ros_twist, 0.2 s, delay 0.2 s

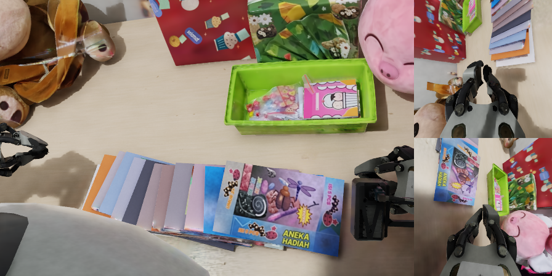R 348 -240 136, 46 74 -49, 74 -3 67, 0. L 375 298 148, 40 -79 -47, -73 3 -68, 0. Camera 4 -212 741, 53 28 -80, 16 -96 -24

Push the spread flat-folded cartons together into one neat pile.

right_twist: {linear: {x: -0.014, y: 0.001, z: -0.074}, angular: {x: -0.33, y: -0.23, z: 0.52}}
right_gripper: {position: 0.001}
left_twist: {linear: {x: -0.018, y: 0.007, z: -0.079}, angular: {x: 0.33, y: -0.29, z: -0.58}}
left_gripper: {position: 0.000}
